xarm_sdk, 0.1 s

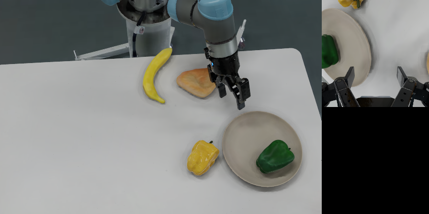R 445 333 71, 34 33 -88, -63 -62 -47, 76. Camera 962 214 970, -45 -7 -89, -18 98 1
arm.set_servo_cartesian([444.7, 332.6, 70.9, -151.8, 0.1, -45.3])
arm.set_gripper_position(724)

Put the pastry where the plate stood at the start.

arm.set_servo_cartesian([407.2, 311.3, 106.3, -162.9, 0.3, -45.9])
arm.set_gripper_position(849)
